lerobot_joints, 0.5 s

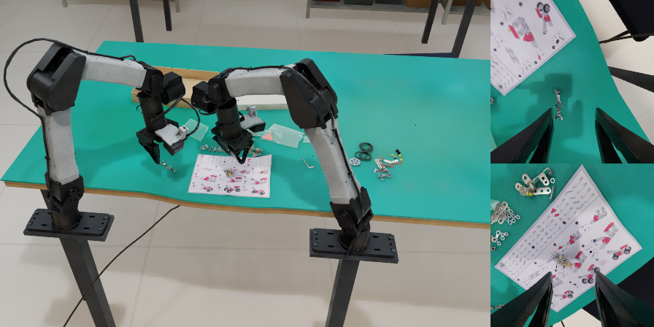R joints 57 120 97 -69 9 100, 237 -45 81, 12 -11 -99, -68 -73 0, 50. L joints -37 99 68 -60 10 90, 220 155 79, -11 -14 -98, -79 61 1, 50. Camera -774 -169 927, 75 7 -65, 9 -100 0
{"right_j1.pos": 57.1, "right_j2.pos": 119.8, "right_j3.pos": 97.2, "right_j4.pos": -69.2, "right_j5.pos": 9.4, "right_j6.pos": 100.4, "right_grip.pos": 51, "left_j1.pos": -37.1, "left_j2.pos": 98.6, "left_j3.pos": 68.2, "left_j4.pos": -60.0, "left_j5.pos": 10.4, "left_j6.pos": 90.1, "left_grip.pos": 50}

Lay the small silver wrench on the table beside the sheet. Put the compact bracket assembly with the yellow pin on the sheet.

{"right_j1.pos": 57.3, "right_j2.pos": 117.2, "right_j3.pos": 96.3, "right_j4.pos": -71.3, "right_j5.pos": 9.7, "right_j6.pos": 100.6, "right_grip.pos": 51, "left_j1.pos": -36.7, "left_j2.pos": 96.2, "left_j3.pos": 68.5, "left_j4.pos": -62.8, "left_j5.pos": 10.2, "left_j6.pos": 90.5, "left_grip.pos": 50}
